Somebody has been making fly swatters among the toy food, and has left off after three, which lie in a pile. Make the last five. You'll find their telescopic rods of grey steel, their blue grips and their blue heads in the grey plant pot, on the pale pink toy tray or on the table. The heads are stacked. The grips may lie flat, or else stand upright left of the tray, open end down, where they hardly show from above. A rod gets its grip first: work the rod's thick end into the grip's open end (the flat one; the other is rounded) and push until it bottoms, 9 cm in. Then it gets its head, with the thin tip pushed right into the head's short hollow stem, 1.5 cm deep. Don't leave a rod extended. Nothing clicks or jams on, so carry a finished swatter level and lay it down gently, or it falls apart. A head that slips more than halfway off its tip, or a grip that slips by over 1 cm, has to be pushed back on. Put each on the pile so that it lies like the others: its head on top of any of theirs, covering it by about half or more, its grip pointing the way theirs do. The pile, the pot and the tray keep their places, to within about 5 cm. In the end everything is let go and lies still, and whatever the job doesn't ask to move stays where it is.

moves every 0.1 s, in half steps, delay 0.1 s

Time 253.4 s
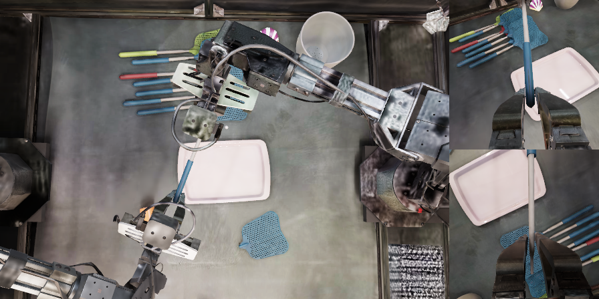C584 R498675287490596473406500535007 L482678248531558575592501462011

L506492502477498506490
L506494502477498506490
R497500491 L506494502481498504490
R494502484501500503495 L506498502484496502490
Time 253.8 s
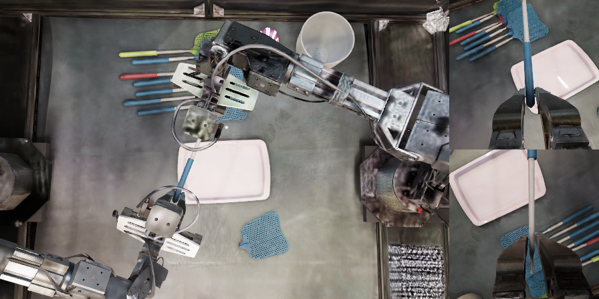C584 R498675287490596473407500535007 L482676248528568568592500462011

R489500474504500512495 L507502500490498501490
R488500464507498519495 L507502500
R488494459510498528495 L508500498
R490490460513498535495 L508500498
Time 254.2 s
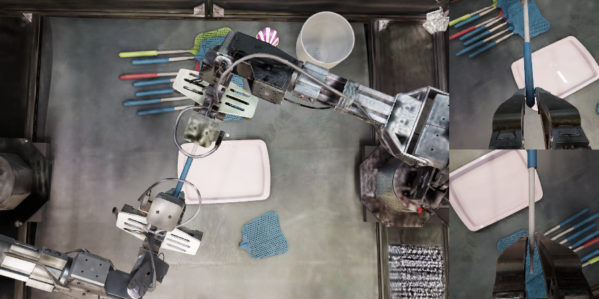C584 R496677284481595476407491536007 L482676248527571566593500463011

R490490460514498538495 L507502500
R489492462515498539495 L508502498
R489492462514498538495 L506502499
R490492465513498539495
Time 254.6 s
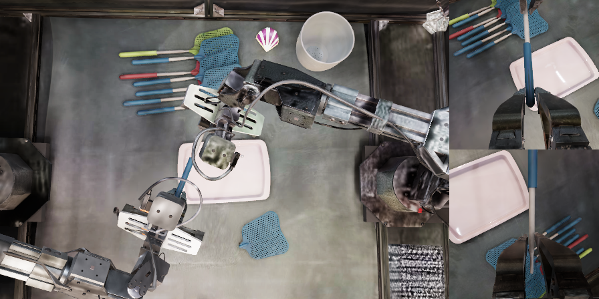C584 R495676278461591484412468533007 L483675248527571565593498463011

R490494467513500539495 L501504498
R491494466514500538495 L501504498
R490496465513500535495 L498506499
R491498463511500534495 L498506499
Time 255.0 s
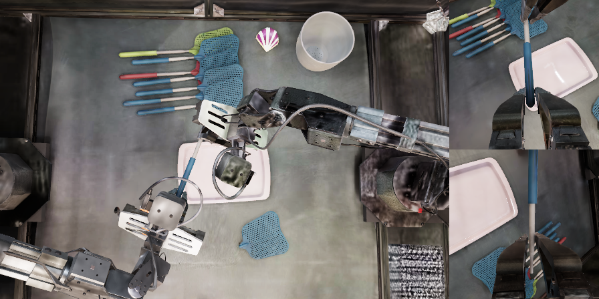C584 R493676274441581491421446529007 L483675248528571565593498463011

R491498466508500524495 L498504499
R491496470505500515495
R495498475503500507494
R495496478
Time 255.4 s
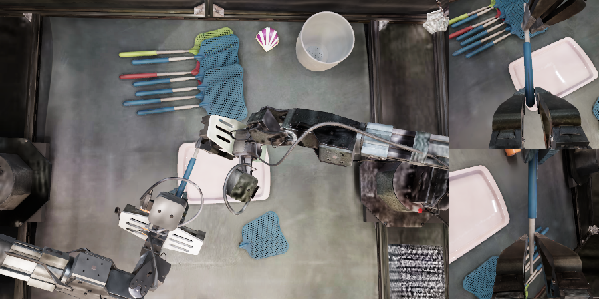C584 R492676270433574494428437527007 L483676248527571565593498463011

R498498484
R499498487
R499500490 L499502502502500501514
R499498490 L497502501500500500509
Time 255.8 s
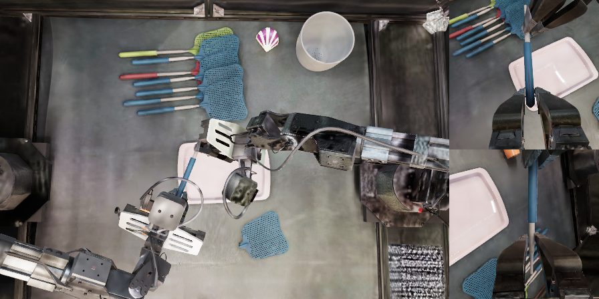C584 R491675269433574494428436527007 L483676248527571565593498463013

R499498490 L500502500500500500507
hold
hold
hold
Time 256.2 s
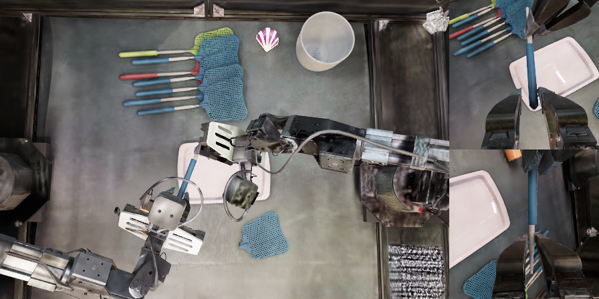C584 R492676268433574494427436526007 L483676248527571565593499463020

L503500507499500502500
L506500516496500502500
L513498532491500503500
L515498543491498503500
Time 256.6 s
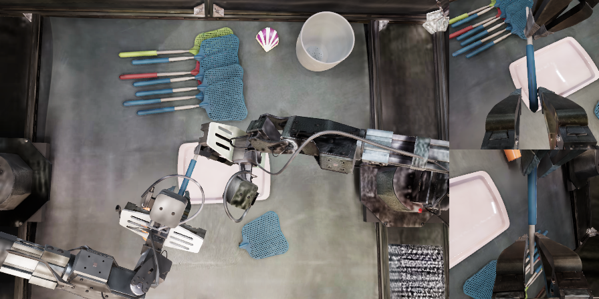C584 R491675268433574494428436526007 L484677251526573564593500463020

L513492535492498502500
L514488526491500499500
L514486523491500499500
L515484524492500497500
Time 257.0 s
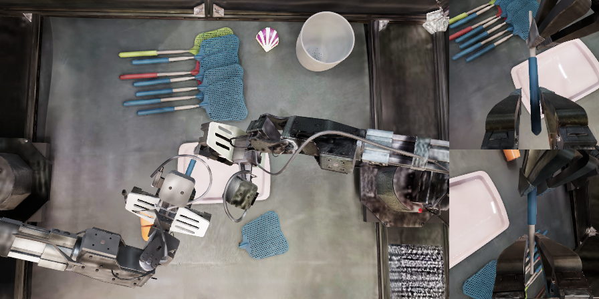C584 R491675268433574494428436527007 L485678256523576561593501463020

L515480521493500496500
L511480519493500496500
L512480518493500496500
L512480518495500497500
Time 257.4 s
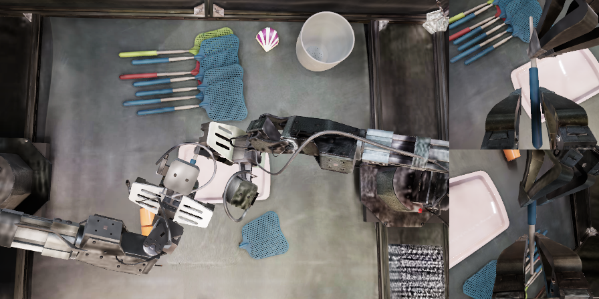C584 R491675268433574494428436527007 L486678259522578558593501463021

L511480519495498497500
L510480514
L510480511
L507482507
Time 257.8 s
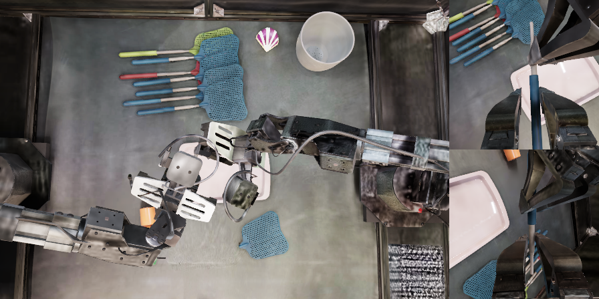C584 R491675268433574494428436527007 L487678261522579557593501463021

L507482507
L506484506498500496479
L507484504498500496479
L501486506499500497491
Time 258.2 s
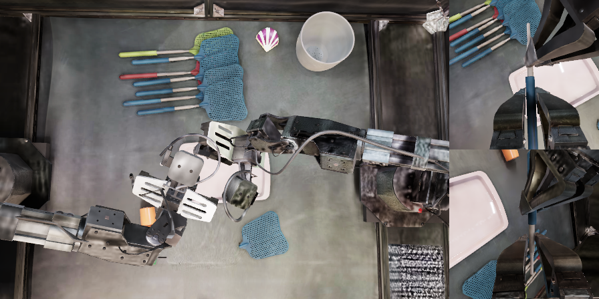C584 R491675268432573495429436527007 L488677261523579556593500463010

R501504498 L501488506501500498491
R501506498 L498490506501498498491
R501506498 L499492504
R501506498 L499492504
R501506498 L499494504
R501508498 L499494504
R504510498 L501494506
R504508498 L502496504
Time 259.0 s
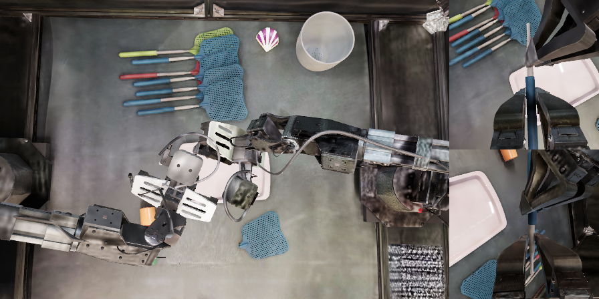C584 R491674268431573495429435527007 L488676261523579556593499463009

R504510498 L501498506
R504510498 L501498503
R504510498 L501498503
R504510498
R504510498
R504510498
R504510498
R504510498 L501498503500500500514
R504510498 L501500503500500500511
R502510497 L502500501500500500508
R499508497 L501508491
R501508498 L501508491
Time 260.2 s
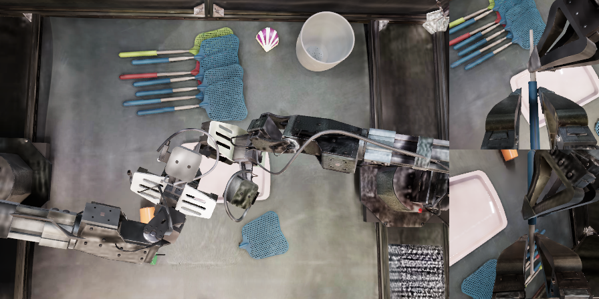C584 R491674268432573495428435527007 L488675262523579557593498464021

R501508498 L498510492
L500508493
L500506493
L501500496
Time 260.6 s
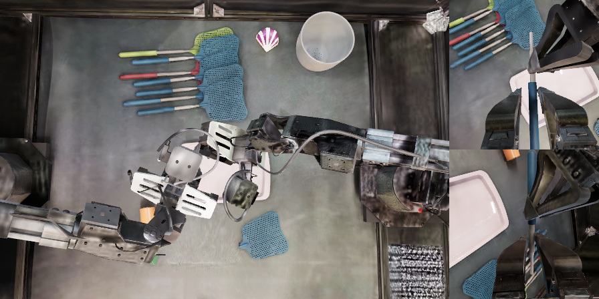C584 R491675268433574494428436527007 L488675262524579557593498464021

L502496497
L499498497
L498498499
R497496501
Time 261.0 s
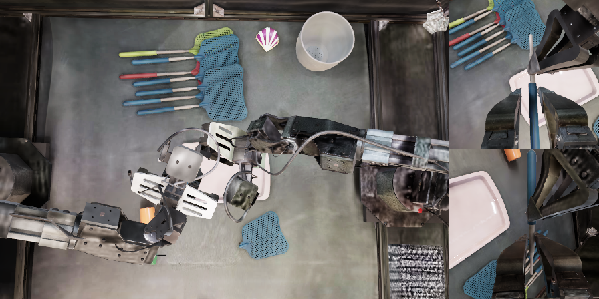C584 R492676268433574494428436527007 L488674262523579557593498464021

R496494502
R496494502
R499496502
R499496502
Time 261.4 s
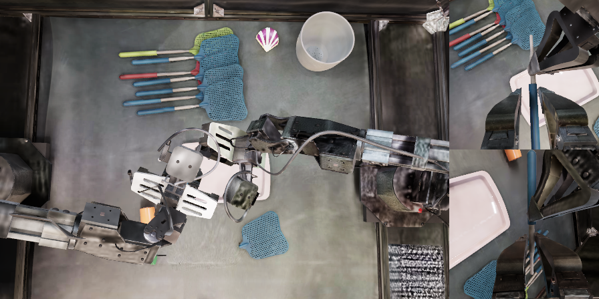C584 R492676268433574494428436527007 L488674262523579557593499464021

R499496502
R499496502
R499496502
R499496502
R499496502
hold
R499496502
R499496502
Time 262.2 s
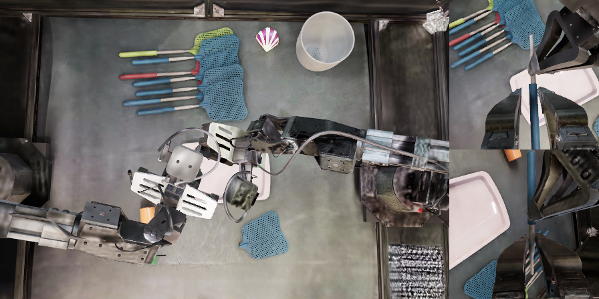C584 R492676268433574494428436527007 L488674262523579557593499464021

R499496502
hold
L502502497
L503502495
L503504492
L505506489
L507506490
L505506492
L505506492500502500479
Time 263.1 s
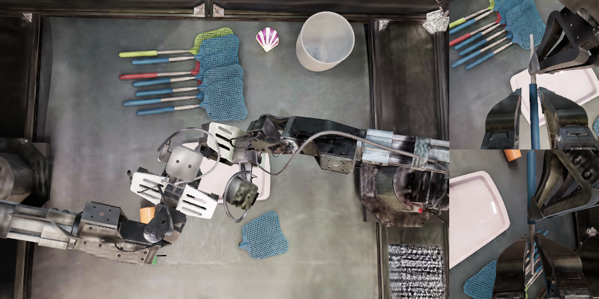C584 R492676268433574494428436527007 L488674262523579557593499464021

L507508490500502500479
L501510491501500503491
L501510496501500503492
L499508497499500502492
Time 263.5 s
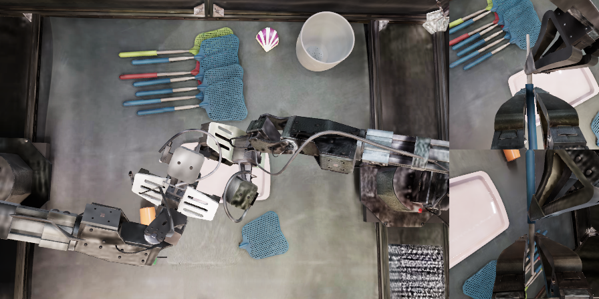C584 R491675268433574494428436527007 L489673261524579557593498463009

L498508496499500502492
L498508496
L499506497
L498506499
L497506498
L497506498
L499504497
hold
L497504498
L497504501
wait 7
L498502499500500500516
L498502499500500500516
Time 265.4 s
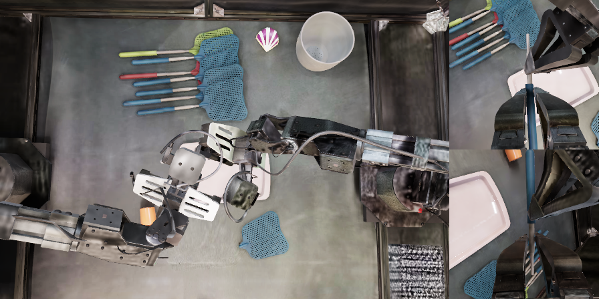C584 R492676268433574494427437526007 L489674261524579557593498463011

L498502499500500500512
R502506501 L503492502
R500508500 L506490502
R500506500 L506490502
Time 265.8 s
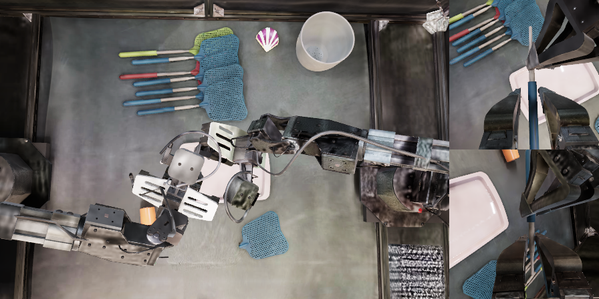C584 R491675268432573494428436527007 L488676261522580556593500464023

R500506500 L504490501
R501508498 L504494501
R500506500 L504498498
R500508500 L502504497
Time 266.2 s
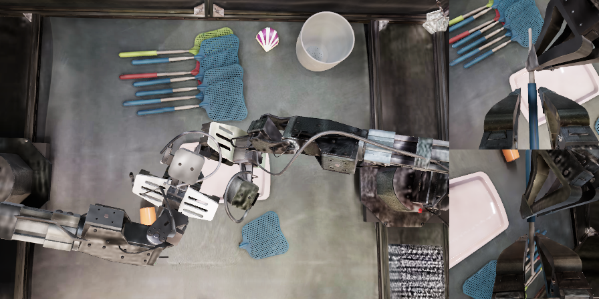C584 R492675268432573494428436527007 L489675261522579557593499464023

R500504500 L501506496
R500504500 L501504496
L499504497
L500504500
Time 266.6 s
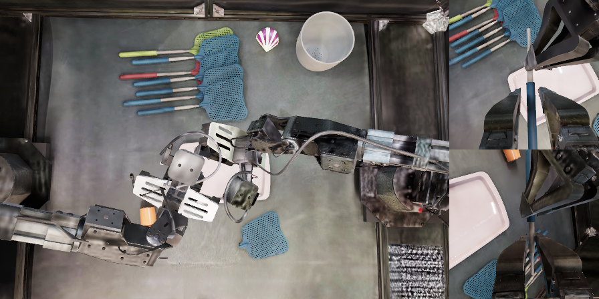C584 R492675268433574494428436527007 L489676261523579556593498464023

L500504500
hold
hold
L498504499
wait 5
L500500500500500500477
L500500500500500500477
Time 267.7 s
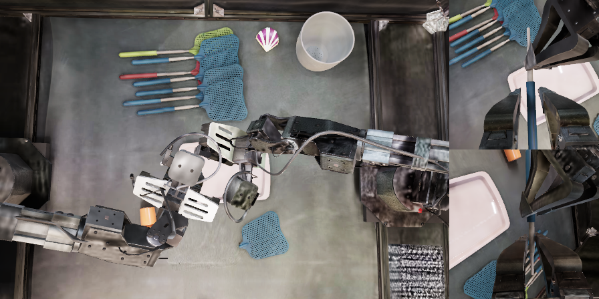C584 R492675268433574494428436527007 L489676260523579556593499463012

L499500502500500500489
L499500502500500500489
L499500502500500500489
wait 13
R500500500500500500520
R500500500498500499520
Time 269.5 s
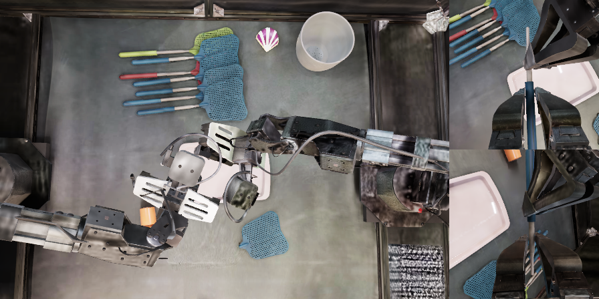C584 R492675268433574494428436527011 L489676260523579556593499463011

R500500500500500500515
hold
hold
hold
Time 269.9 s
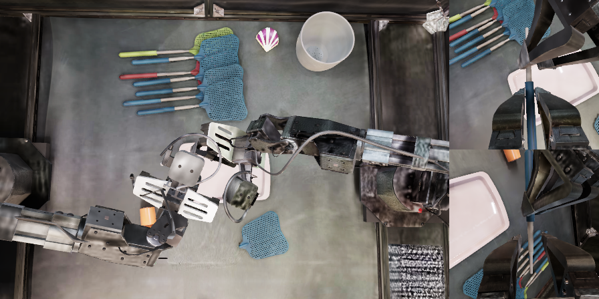C584 R491675268433574494428436526025 L489676260523579556593499463011

hold
R510492499
R518480502
R535460494497504498500 L500498493503506499490
R549450491496508495500 L497498486503510499490
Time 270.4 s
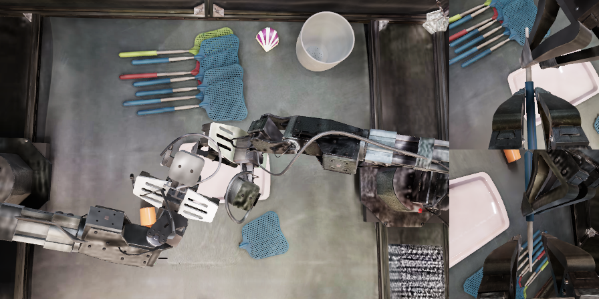C584 R493672267433574494428437527025 L489676261523579557593499463011

R559468472494516487500 L503504481504518498490
R562490449493520481500 L508508477504524498490
R543502452497512486500 L508508484506520499490
R538516446495510485500 L508506491503516499490
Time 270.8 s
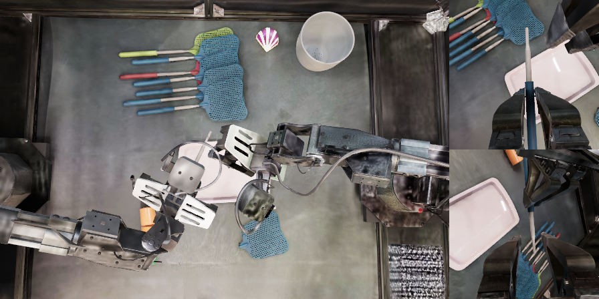C584 R502668261438578497427444539025 L490678258530578555589499454011

R537524443492518483500 L510506499503514499490
R535526442492516483500 L509504501503512499490
R535528435494516484500 L506502502503508499490
R537534436490520482500
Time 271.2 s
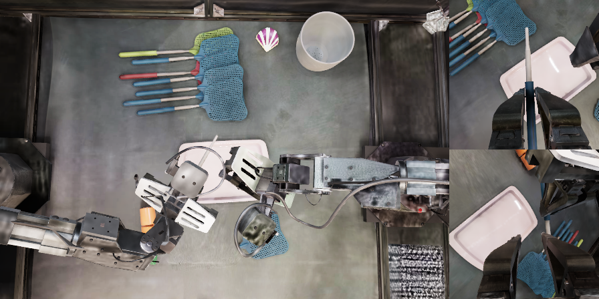C584 R507672253446584500429454552025 L491679257533577554586499449011

R534532441491518485500
R533536438491518485500
R534542436489520483500
R531542441489516483500
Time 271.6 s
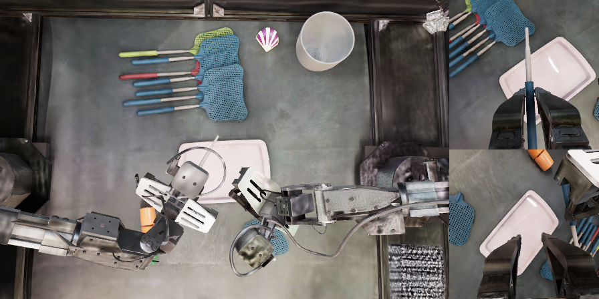C584 R512676241452588500434465566025 L491679257533577554586499449011

R531546441489516483500
R532550440486522484500
R530548443488518485500
R531550441487518487500
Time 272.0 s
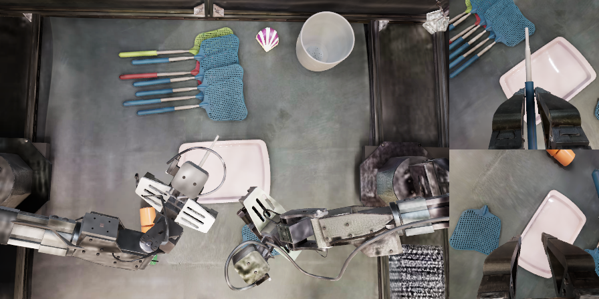C584 R516682231459591497441476577025 L491679257534577554586499448011

R530554443484522487500
R528552446486518489500
R523548453488514490500
R521546461489512491500
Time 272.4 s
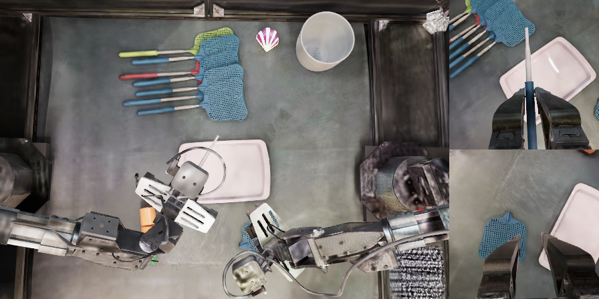C584 R520690222464593493451488586025 L491679257534577554586499448011

R518544469491512492500
R515538474492510495500
R514532478493508496500
R514524485496504495500
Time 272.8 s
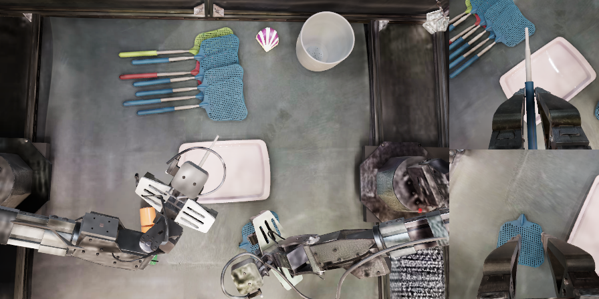C584 R522695217466594490458495591025 L491679257534577554586499448011

R512522489498502496500
R510522492498504496500
R510524492498502496500
R511524490498502496500
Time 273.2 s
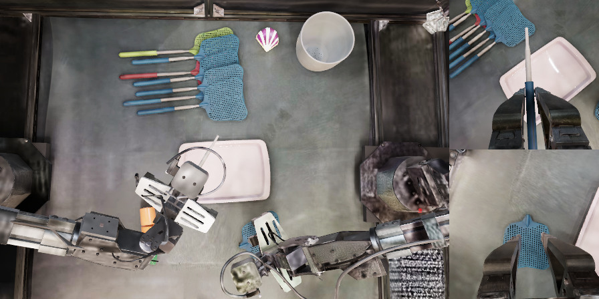C584 R522697216467594488461498592025 L491679257534577554586499448011

R511524490497504498500
R510520492
R510516495
R509512497
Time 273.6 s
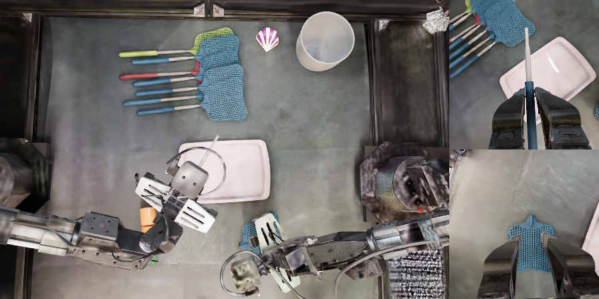C584 R522699215467594487464500593025 L491679257534577554586499448011

R508510498
R508510498
R508508498
R507508500
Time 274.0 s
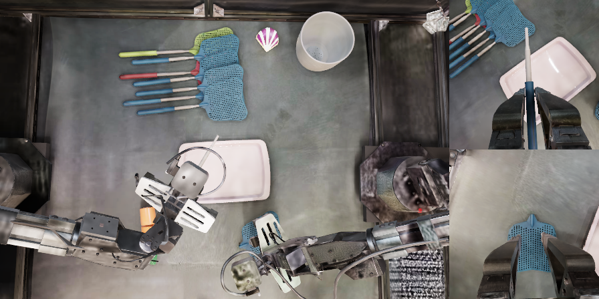C584 R523700215468594487464500593025 L491679257534577554586499448011

R503504499
hold
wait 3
R491506499
R482512498
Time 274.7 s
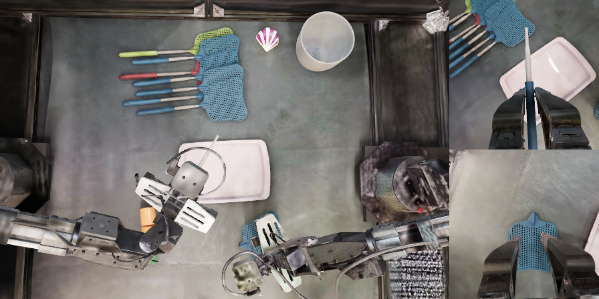C584 R524701215469594488463500593025 L491679257534577554586499448011

R467524495500502500500
R453530496
R453532496
R460530500498504503500
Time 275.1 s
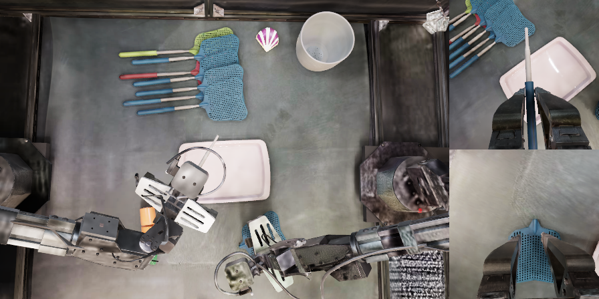C584 R520708213470595488463500593025 L491679257534577554586499448011

R470522502
R479516503
R481508504
R488510507
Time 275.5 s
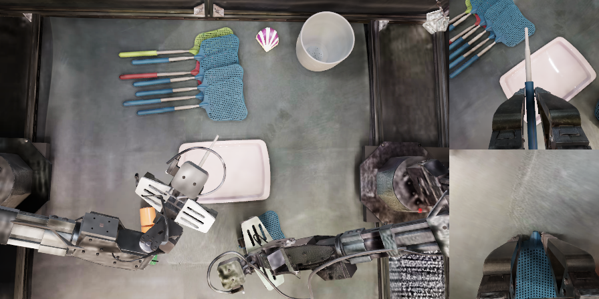C584 R517712213469594488463500593025 L491679257534577554586499448011

R488502507
R490502508
R492504509
R493504510
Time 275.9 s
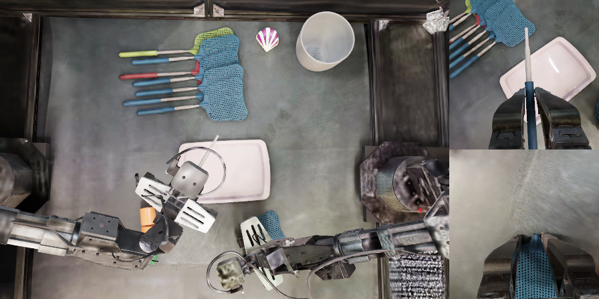C584 R517712212468594487463500593025 L491679257534577554586499448011

R493504510
R493504510
R493504510501502498475
R495504508501502498475
R495502511501502498487
R495504511501502498493
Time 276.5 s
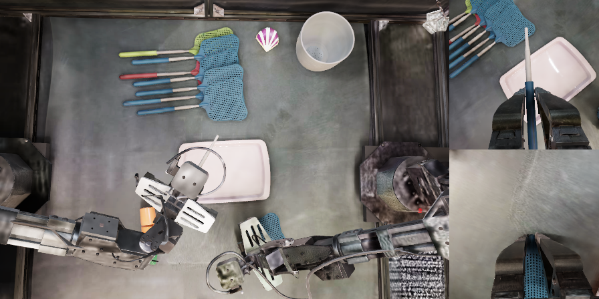C584 R517712212468594487464500593008 L491679257534577554586499448011

R495504511501502498493
R498504511501502498494
R495496511
R495490511
R497466515
R495442518499500502494
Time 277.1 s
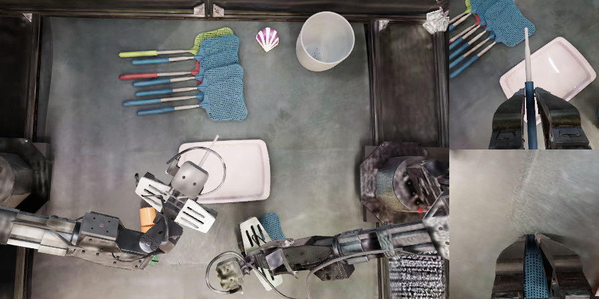C584 R518712213471595488463500593008 L491679257534577554586499448011

R493422533496494509494
R491414547493490515494
R498430551494492513494
R504446560492490512494
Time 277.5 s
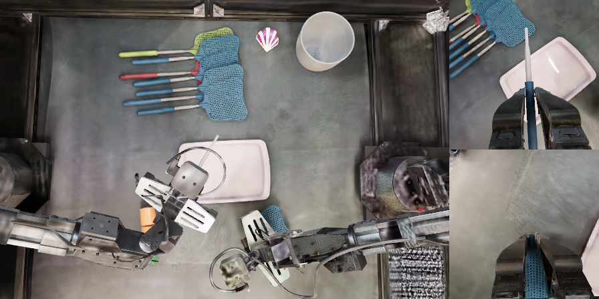C584 R518701218467593485457500590008 L491679257534577554586499448011

R510454569491488513494
R509460568492492512494
R508462572490492512494
R511464571490488512494
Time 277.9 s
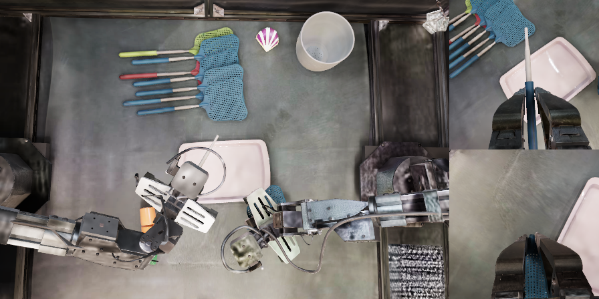C584 R520695229463590478447499585008 L491679257534577554586499448011

R509468563491494511494
R510472566489494510494
R513470568489488510494
R514472571489490510494
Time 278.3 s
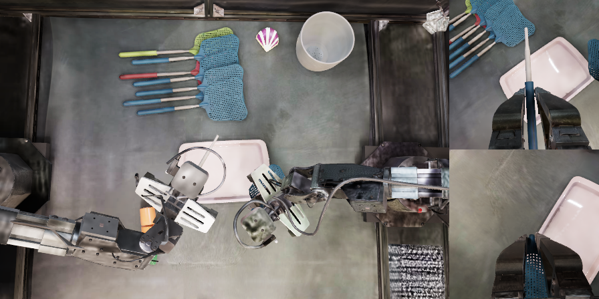C584 R522691240461587470439499579008 L491679257534577554585499448011

R514472574489490510494 L507500500
R514472574486488510494 L517498499
R514470578486488510494 L526498500
R503474554489494510494 L521504501
